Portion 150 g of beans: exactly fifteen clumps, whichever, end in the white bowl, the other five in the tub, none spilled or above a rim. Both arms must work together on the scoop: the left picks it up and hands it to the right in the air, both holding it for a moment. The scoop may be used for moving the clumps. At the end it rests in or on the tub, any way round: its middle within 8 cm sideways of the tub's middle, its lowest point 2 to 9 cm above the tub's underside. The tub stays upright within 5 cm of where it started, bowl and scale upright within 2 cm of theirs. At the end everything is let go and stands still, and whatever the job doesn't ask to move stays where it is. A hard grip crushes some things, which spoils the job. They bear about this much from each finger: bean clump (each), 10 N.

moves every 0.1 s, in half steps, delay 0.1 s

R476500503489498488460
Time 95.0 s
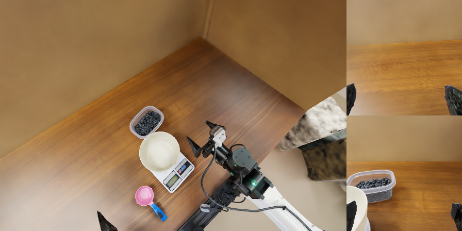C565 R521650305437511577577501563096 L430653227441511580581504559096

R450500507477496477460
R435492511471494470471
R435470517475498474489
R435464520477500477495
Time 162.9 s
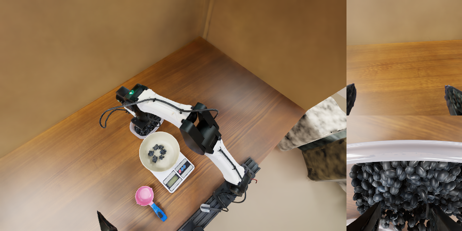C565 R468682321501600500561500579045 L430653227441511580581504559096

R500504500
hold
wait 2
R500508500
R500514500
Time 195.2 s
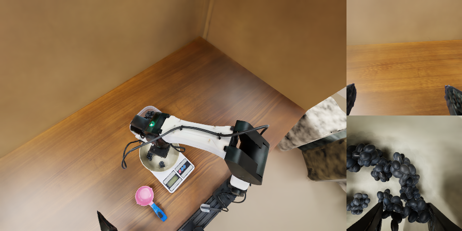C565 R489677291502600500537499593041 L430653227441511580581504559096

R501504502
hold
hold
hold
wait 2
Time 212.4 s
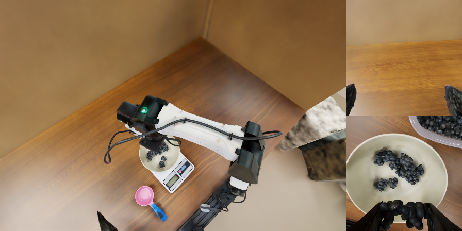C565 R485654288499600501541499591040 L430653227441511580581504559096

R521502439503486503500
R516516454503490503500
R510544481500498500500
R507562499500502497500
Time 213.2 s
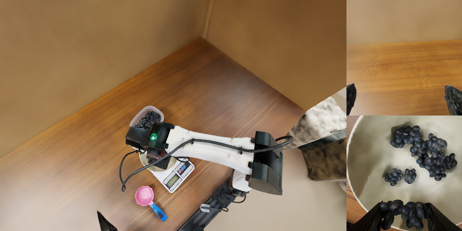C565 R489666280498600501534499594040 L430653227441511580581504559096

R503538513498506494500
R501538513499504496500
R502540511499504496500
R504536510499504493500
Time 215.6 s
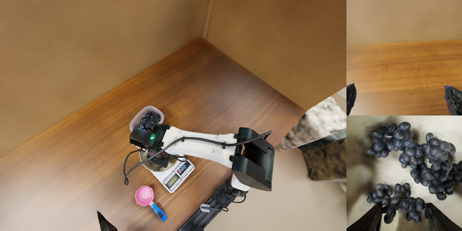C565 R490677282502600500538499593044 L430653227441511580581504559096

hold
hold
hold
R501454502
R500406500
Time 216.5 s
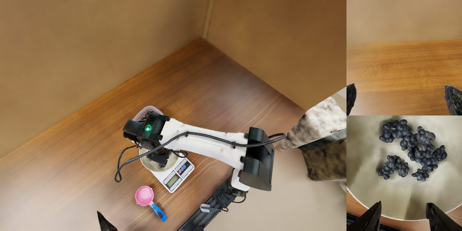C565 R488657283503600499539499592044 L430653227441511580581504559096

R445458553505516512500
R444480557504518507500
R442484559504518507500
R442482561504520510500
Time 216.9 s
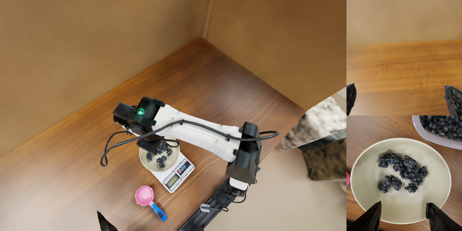C565 R479654293499600501547500588044 L430653227441511580581504559096

R442480561505520512500
R442480561504520510500
R447488557504518507500
R451496556504518507500
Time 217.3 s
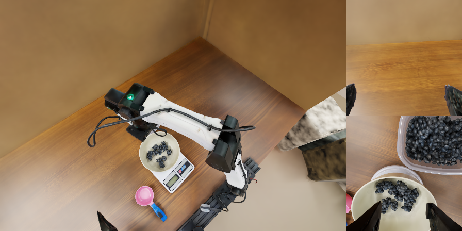C565 R469653304494600503556500583044 L430653227441511580581504559096

R470516548500514503500
R486524539500508500500
R495526528499504498500
R496520522499502498500
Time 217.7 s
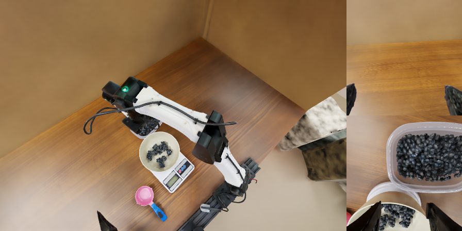C565 R467658311496600502561500579044 L430653227441511580581504559096

R495516518
R493514517
R495508512501498502500
R499512508
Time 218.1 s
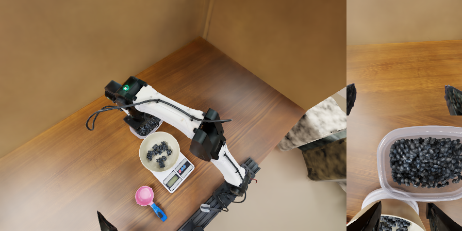C565 R466661314496600503563500578044 L430653227441511580581504559096

R501518507
R501518507499498496500
R504518507
R501514504
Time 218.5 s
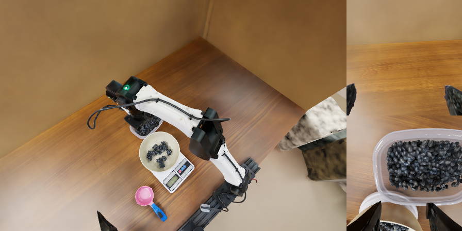C565 R466664315498600502563500577044 L430653227441511580581504559096

R500504503
hold
hold
R489516521502498506500
R479534543505502509500
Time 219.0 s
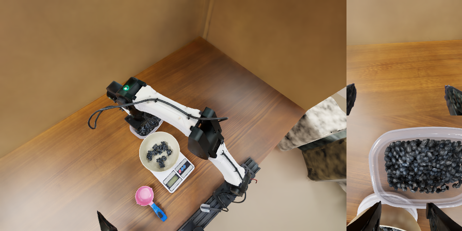C565 R465665316496600503563500577044 L430653227441511580581504559096

R480548553505504509500
R486556544504504505500
R492542528
R495536515500500500500
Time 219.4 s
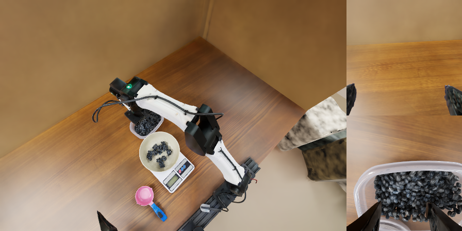C565 R462672324491599507566501575044 L430653227441511580581504559096

R496534511
R498534510500498500500
R504530505
R504526502
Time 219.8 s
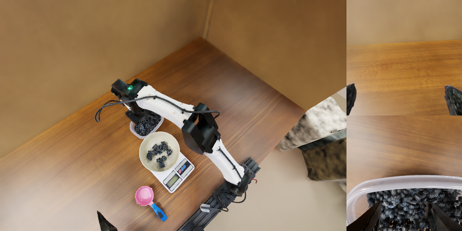C565 R461677327490599508567501575044 L430653227441511580581504559096

R504522499
R503522497
R504524499
R504522499
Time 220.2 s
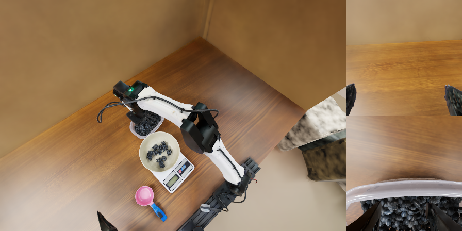C565 R461679327490599508566501575044 L430653227441511580581504559096

R504522499
R503516497
R503508497
R502506499
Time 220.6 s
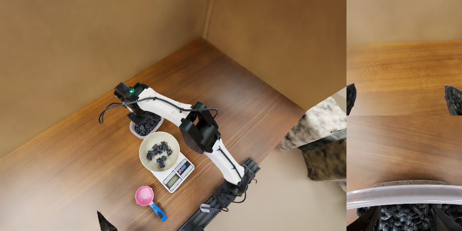C565 R461682327490599508566501575044 L430653227441511580581504559096

R502506499
R500506497
R500506497
R500506497
R500506497
R500506497
R500506497
R502504499
hold
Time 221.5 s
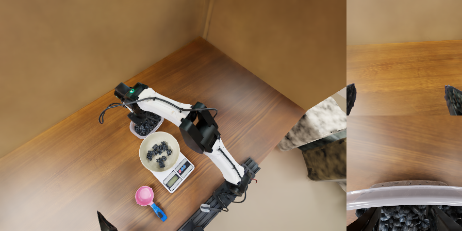C565 R461682327490599507566501575044 L430653227441511580581504559096

hold
hold
R500508497
R500514497
R500512497
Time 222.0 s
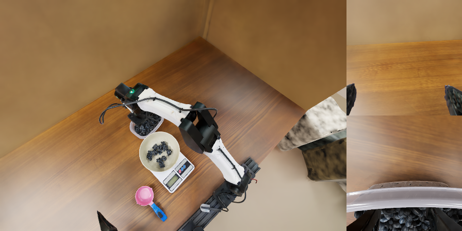C565 R461683327490599507566501575044 L430653227441511580581504559096

R502514499
R503516500
R504520499
R504516499
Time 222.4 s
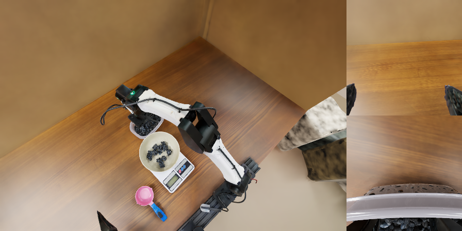C565 R461686327490599506566502576044 L430653227441511580581504559096

R503508500
R501504502
R500502503501502502495
R501502502503502500495
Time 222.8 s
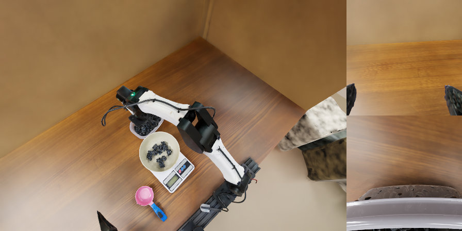C565 R461687327490599506565502576044 L430653227441511580581504559096

hold
R504498502
R504496502
R504496502
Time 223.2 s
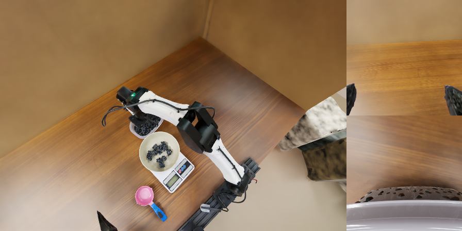C565 R461688326489599506565503576040 L430653227441511580581504559096

R504496502
R504496502
R504496502
R504496502
R503496503
R503496503
R504496502
R503496503
R506496500502502499506
R506496498502502499506
R506494498
R503494497
R503494497
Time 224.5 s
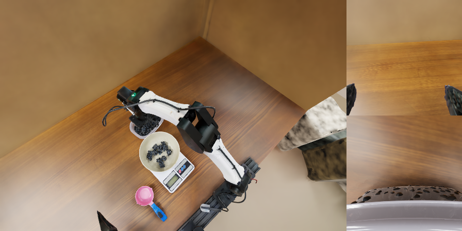C565 R462688327489599506566502575045 L430653227441511580581504559096

R502494496
R502494496
R502494496
R503494497
R502494499
R506462495
R509430492
R514406488502500499500
R505380496505498506500
R505372496507496508500
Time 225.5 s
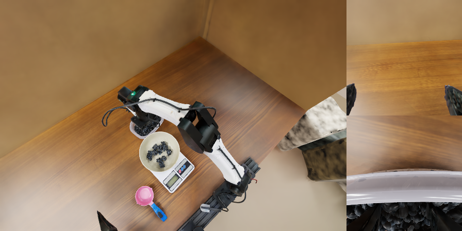C565 R466684323497600500566501575045 L430653227441511580581504559096

R508370491508494506500
R511376488508492506500
R517382486507492505500
R508406493508494506500
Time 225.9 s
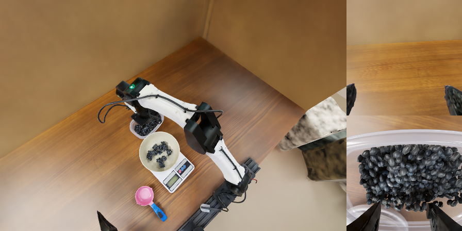C565 R471673320502600497564501577045 L430653227441511580581504559096

R495424504511496512500
R492440507511496512500
R494444505511496509500
R494444505509498511500
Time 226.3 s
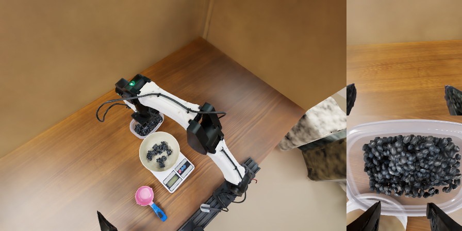C565 R471670320502600497563501578045 L430653227441511580581504559096

R494444505509498511500
R494446505509498511500
R493446504509498511500
R493446504509498511500
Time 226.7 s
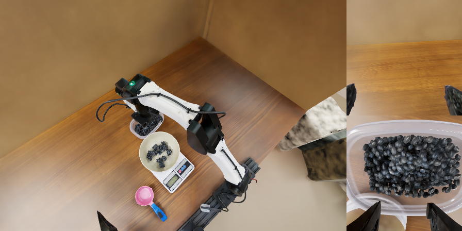C565 R471670320502600497563501578045 L430653227441511580581504559096

R493446504509498511500
R493446504509498511500
R493446504509500511500
R493446504509500511500
R495450504509500511500
R497458503508500506500
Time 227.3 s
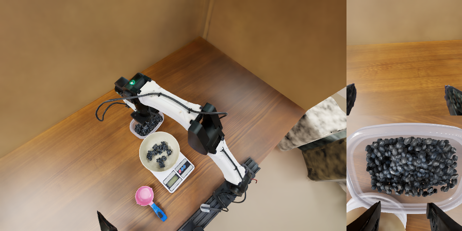C565 R471668320500600498563501578045 L430653227441511580581504559096

R497462503508500506500
R497466503507500505500
R497466503507500505500
R497466503507500508500
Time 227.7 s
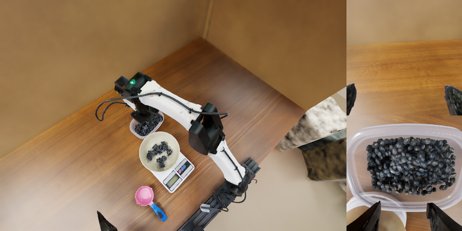C565 R471667320500600499563501578045 L430653227441511580581504559096

R497468503505500506500
R498468501505500506500
R498468501505500506500
R498468501505500506500
R498468501505500506500
R497468500505500506500
R489452481507498508500
R478436463509498511500
R468422448510498515500
R463412439512498516500
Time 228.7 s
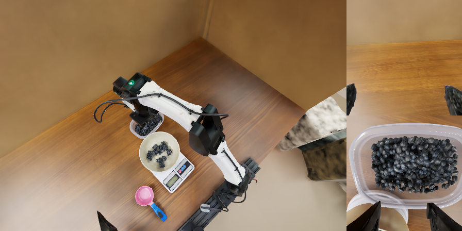C565 R469664316498600500561501579045 L430653227441511580581504559096

R472430456509502513500
R479452470506504510500
R493486495503506503500
R499506508
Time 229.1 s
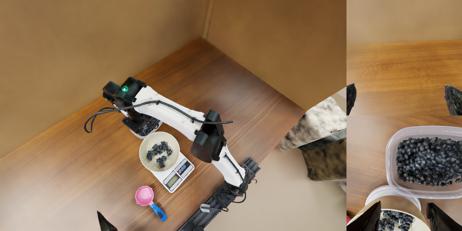C565 R465659311495600502560502580045 L430653227441511580581504559096

R501516513502504499500
R505524512499504496500
R506526513498504494500
R508532515498504494500
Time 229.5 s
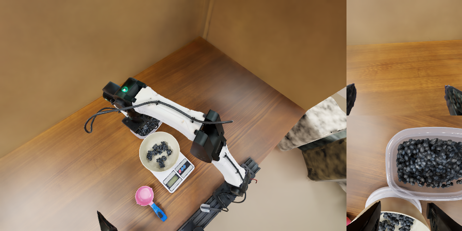C565 R465660311495600502561502579045 L430653227441511580581504559096

R506538513496504493500
R505538509498502491500
R505538509498502491500
R505536509496500493500
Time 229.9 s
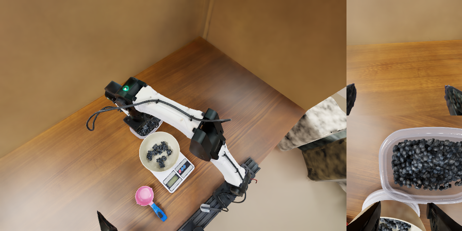C565 R465663313496600501562501579045 L430653227441511580581504559096

R506534510496502493500
R505530509498500494500
R504524505
R503520503
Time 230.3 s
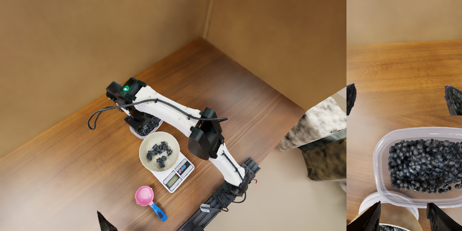C565 R466665314497600501562501578045 L430653227441511580581504559096

R504518502
R504518502
R504518502
R504516502
R501516502
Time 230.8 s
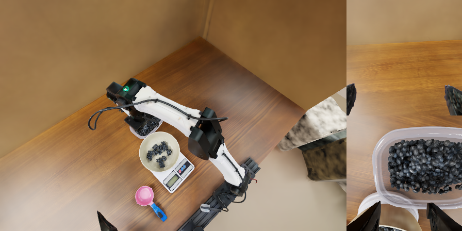C565 R466665314497600501562501579045 L430653227441511580581504559096

R501516502
R503514503
R503514503
R501514502
R501516502
R501514502
R503514503
R503514503
R503514503
R503514503
R501514502
R501514502
R501512502
R501508502
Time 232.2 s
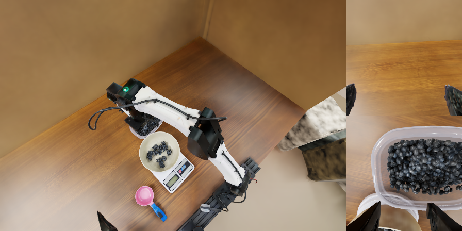C565 R466666314498600500562501579045 L430653227441511580581504559096

R501508502
R501508502
R501508502
R504508510504484499482
R505508517507468499482
R507504523510456499491
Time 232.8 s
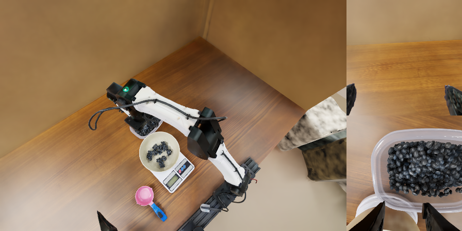C565 R466667315498600501557500582028 L430653227441511580581504559096

R508498525511448501500
R508496525511444501500
R507490523513442502500
R505482524514442504500
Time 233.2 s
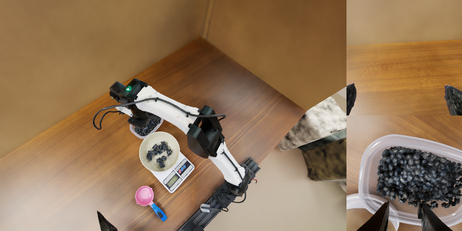C565 R466670319497600504538497592028 L430653227441511580581504559096

R507478523514440504500
R507470523515440505500
R505464524517440507500
R504460523516440510500
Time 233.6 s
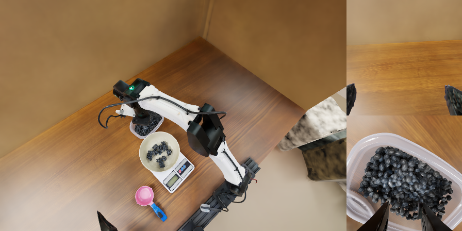C565 R467672323494600507507493600028 L430653227441511580581504559096

R504458523516440510500
R504460520515442508500
R504464520515442508500
R503476513511452506500
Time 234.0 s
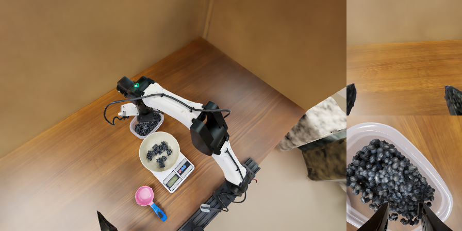C565 R468672328489599511480487597028 L430653227441511580581504559096

R504486507507462505500
R503500500503476503500
R499512496500486503500
R499504493498492504500
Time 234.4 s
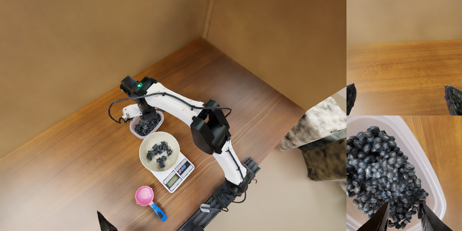C565 R469675330489599512465485593028 L430653227441511580581504559096

R499508493497496503500
R500514494
R499518496496500501500
R500514494
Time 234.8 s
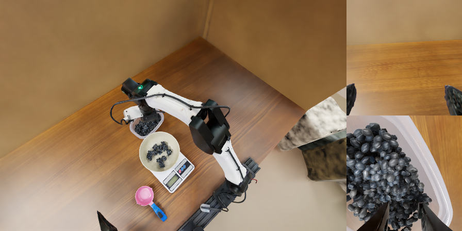C565 R469678330489599512464485592028 L430653227441511580581504559096

R498514494
R499520493
R502526493494500500500
R503526492493500498500
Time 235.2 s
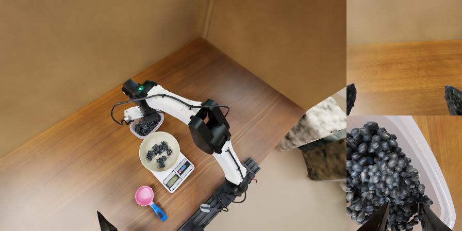C565 R469680330489599512464485592028 L430653227441511580581504559096

R500526494493500498500
R499526493493500498500
R499520493
R498512494
